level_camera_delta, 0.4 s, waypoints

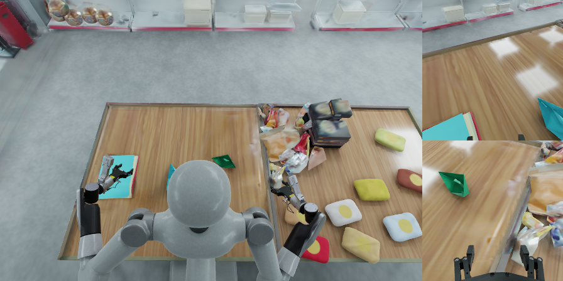R 393 1192 398, -32 59 74, 91 0 40, 69. L -475 1183 492, 30 59 75, 92 2 -38, 69. Camera 1418, 1 87 50, 100 -1 0

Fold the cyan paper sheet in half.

L492511491492479489493
